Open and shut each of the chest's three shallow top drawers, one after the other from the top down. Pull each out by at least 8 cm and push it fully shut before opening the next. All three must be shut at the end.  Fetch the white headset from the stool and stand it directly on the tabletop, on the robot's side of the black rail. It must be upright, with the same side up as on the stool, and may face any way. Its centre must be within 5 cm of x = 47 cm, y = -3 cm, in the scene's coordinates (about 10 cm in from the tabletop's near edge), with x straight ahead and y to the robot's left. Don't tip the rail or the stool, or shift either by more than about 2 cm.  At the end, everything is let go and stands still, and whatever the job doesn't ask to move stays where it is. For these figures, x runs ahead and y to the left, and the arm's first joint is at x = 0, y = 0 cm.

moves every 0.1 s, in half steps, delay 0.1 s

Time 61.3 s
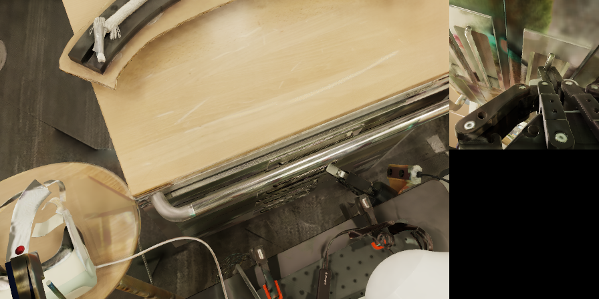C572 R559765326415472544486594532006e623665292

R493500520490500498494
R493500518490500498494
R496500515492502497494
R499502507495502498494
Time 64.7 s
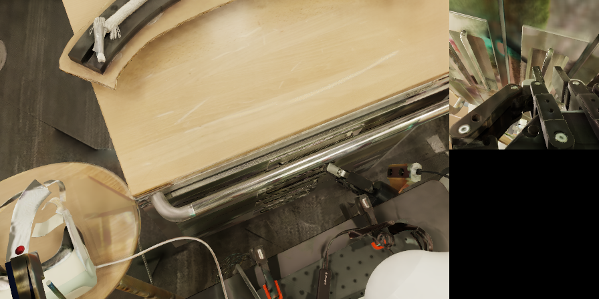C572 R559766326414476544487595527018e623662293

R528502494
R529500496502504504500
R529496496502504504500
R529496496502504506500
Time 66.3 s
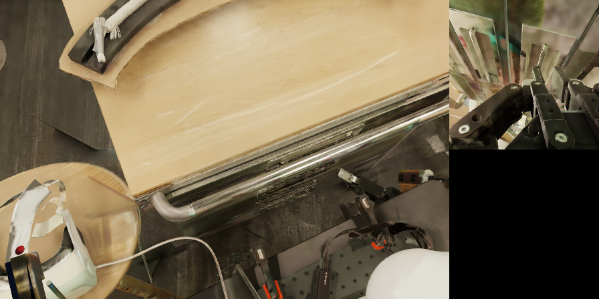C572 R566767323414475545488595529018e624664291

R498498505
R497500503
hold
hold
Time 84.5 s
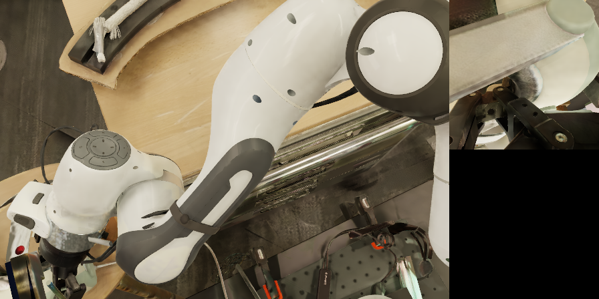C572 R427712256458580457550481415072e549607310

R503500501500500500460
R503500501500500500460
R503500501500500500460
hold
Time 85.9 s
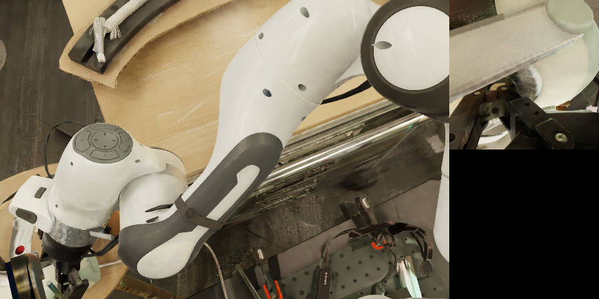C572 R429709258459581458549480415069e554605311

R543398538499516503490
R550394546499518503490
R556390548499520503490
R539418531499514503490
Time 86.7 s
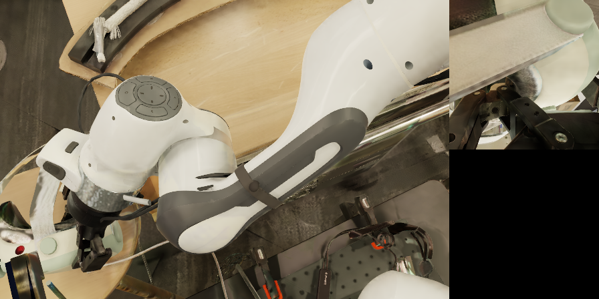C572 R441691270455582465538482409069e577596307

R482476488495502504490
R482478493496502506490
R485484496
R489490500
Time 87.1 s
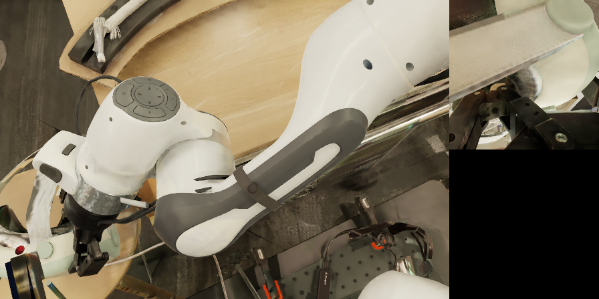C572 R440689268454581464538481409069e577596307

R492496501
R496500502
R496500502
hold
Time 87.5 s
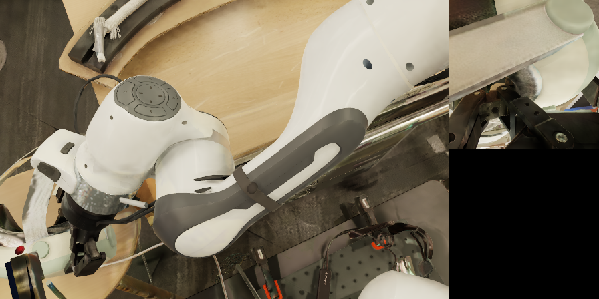C572 R439688268453580464537481409069e577596307

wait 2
R511484510500512500490
R522464521500524500490
R544438537502534499490
R570420551503538497490
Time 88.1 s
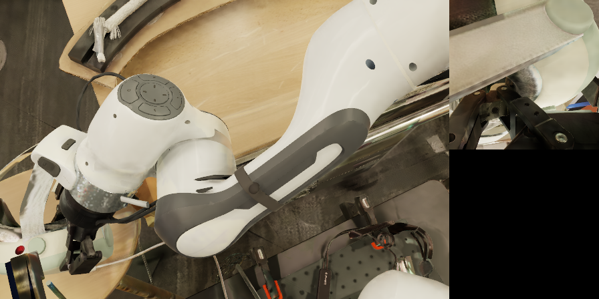C572 R439685270450579465532480407069e579594305

R594418566505540496490
R610424574504540494490
R612448572504534494490
R605464566501528493490
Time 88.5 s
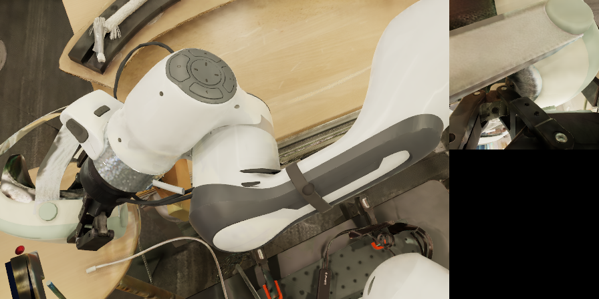C572 R448671280443579477513481403069e594587295

R594474557500524496490
R588476552497520497490
R585476550496520500490
R585476550496518500490
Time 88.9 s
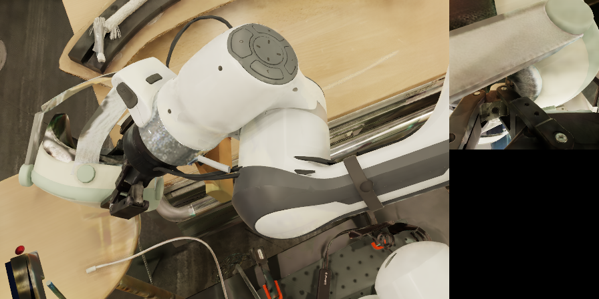C572 R460667291442580486499483402069e609586285

R588480552496518500490
R588482552497516499490
R587486550498516501490
R587490550500514500490
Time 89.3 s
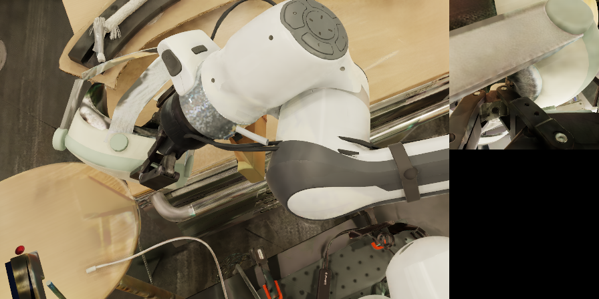C572 R471665301441581491488481403069e619590278

R589494551500514500490
R589496551502512499490
R589500551503512501490
R589502551503510501490
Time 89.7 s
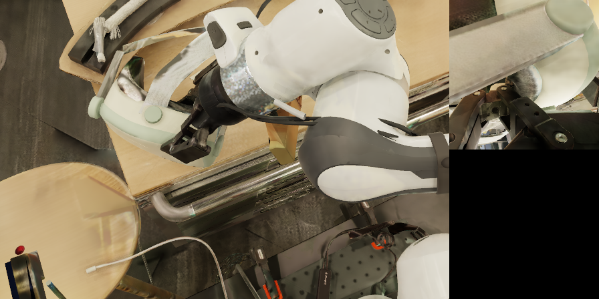C572 R482665311441581496478480405069e628593270

R587506550503510501490
R589510549503510501490
R589514549503510501490
R590516546504510500490
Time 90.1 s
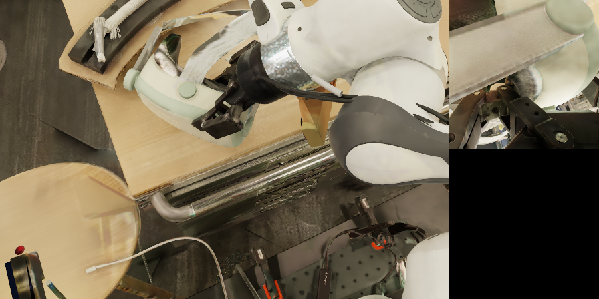C572 R493666320441580501470479407069e633596263

R591520545504508500490e548554444
R593520543504508500490e546554445
R590520542503508501490
R589524540503508501490
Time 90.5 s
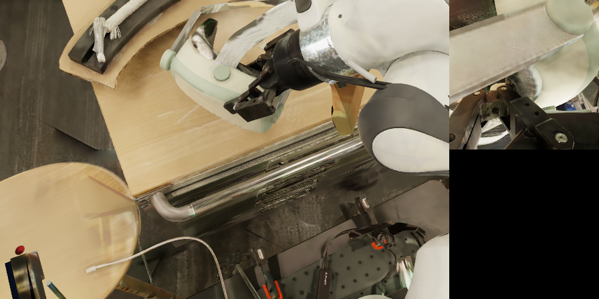C572 R506669328441581506462480410069e638599255

R591528539503508501490
R570522526504506498490
R563528521
R554532514504500498490
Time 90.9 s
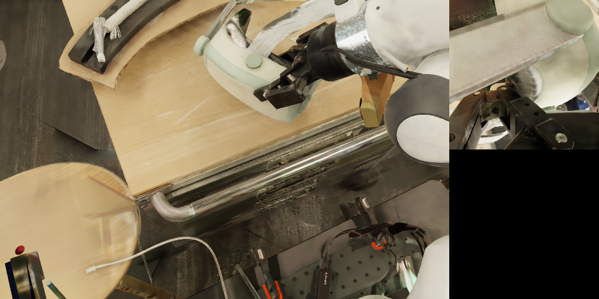C572 R517672335441580510456479412069e641602250

R543530510
R538530508
R533528505
R528526505504496500490
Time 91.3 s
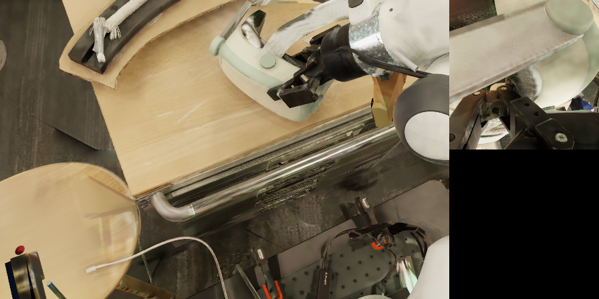C572 R522677337442581511455479413069e641604248

R523518503505496502490
R515516500505496502490e517534488
R511514500505496502490
R506512499505496502490
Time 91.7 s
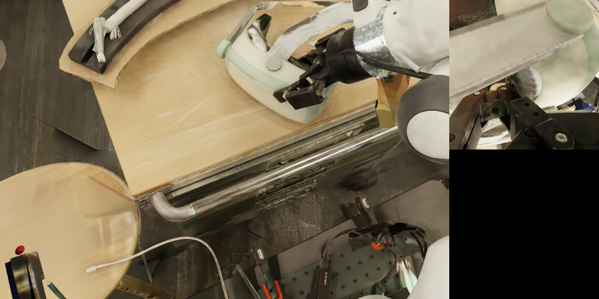C572 R525681338443581510455479413069e642605248

R504512498505496502490
R501512497505496502490
R499512498505496502490
R498512496505496502490
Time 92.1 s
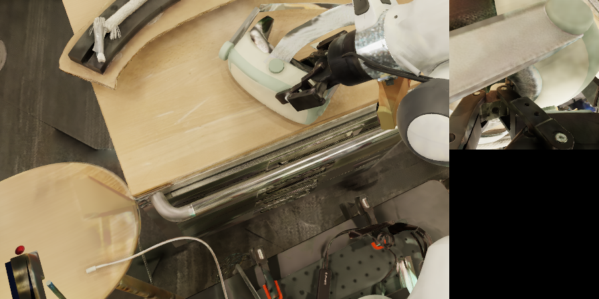C572 R526682338443581511454480413069e642606248

R498512494503494503490
R499510492503494501490
R499510492503494501490
R499508492503494501490
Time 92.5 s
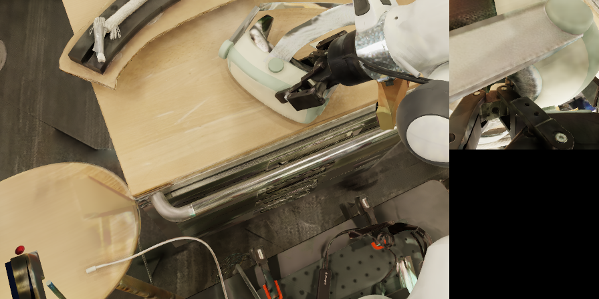C572 R525683338442581512454480413069e643606248

R499508492503494501490
R499508492503494501490
R499508492
R499508492
R499506492
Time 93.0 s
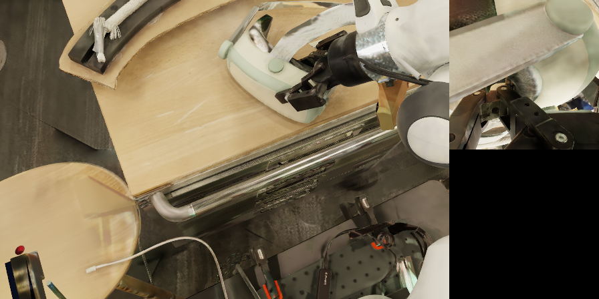C572 R525683338441580512456481412069e643608248

R501506491
R501506491
R501508491
R501508493
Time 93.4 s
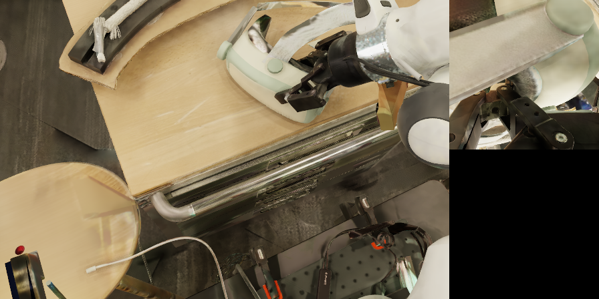C572 R525683338441580512457481412069e644609248

R501508493
R501506493497500497518
R503506492497500497518
R503506492498500496518
R503502497499502498512
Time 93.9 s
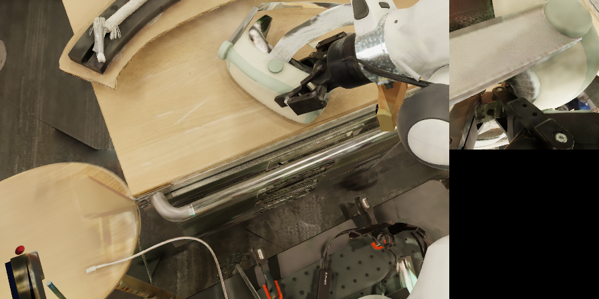C572 R525684337441580511458481412080e644609248

R507498506
R509498511
R509498511
R509498511
R507496510
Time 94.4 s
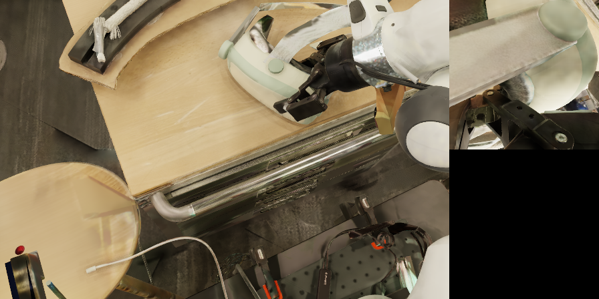C572 R524684336441580510458480411087e644609248

R506496508
R503496507
R500496504
R502488504
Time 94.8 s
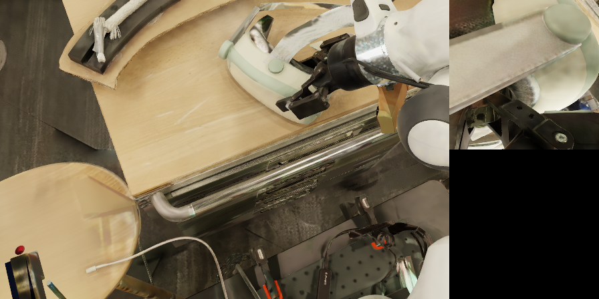C572 R526684337442581511457480412087e644608247

R504480500
R516466497
R525456493
R538442486
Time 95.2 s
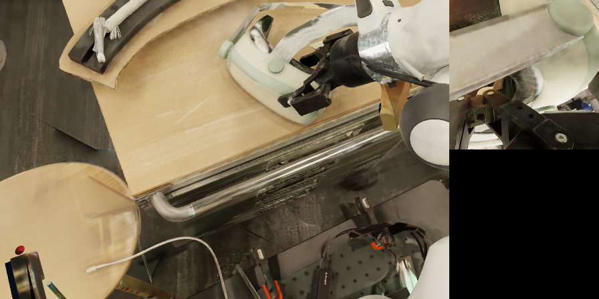C572 R527682338442581513455482412087e644608246

R543430479
R548418475498494505500
R551412472499492507500
R535434474499490509500
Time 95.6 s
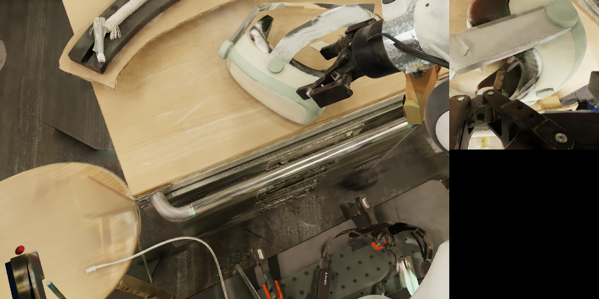C572 R534674338445582514452483414087e644608237

R517456479499490509500
R498476481499490509500
R490484482499490507500
R488488483498490505500
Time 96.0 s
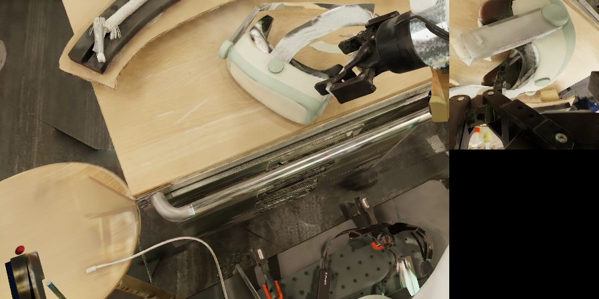C572 R539668337444582515452483414087e645611231

R488490483498490505500
R490490487498492505500
R492492492500494504500
R494494496
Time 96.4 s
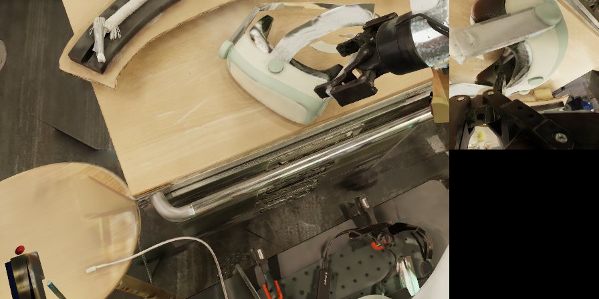C572 R538667335442581512455481412087e645613230

R497498499
hold
hold
hold
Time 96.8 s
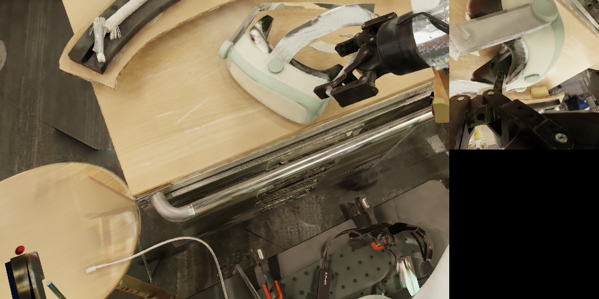C572 R537666335441580511457481412087e646614230

hold
hold
hold
hold
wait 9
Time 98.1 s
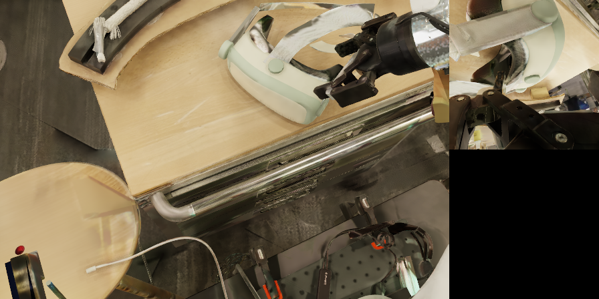C572 R537667335441580511457481412087e646614230

done
